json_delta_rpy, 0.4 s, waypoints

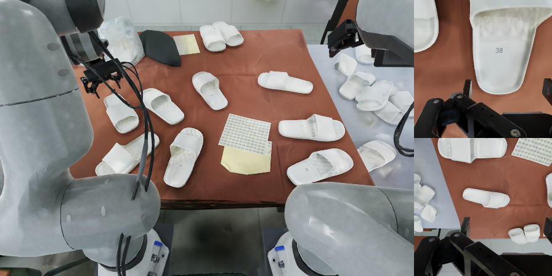R 352 -287 399, 49 1 -87, 0 100 1, 87. L 581 457 59, 0 1 -100, -63 77 0, 87. Camera -111 12 710, 58 4 -81, 4 -100 -2

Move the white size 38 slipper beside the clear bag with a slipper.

{"left": {"position": {"x": -0.3, "y": -2.1, "z": -49.6}, "rotation": {"roll": -0.2, "pitch": 0.1, "yaw": 0.0}}}
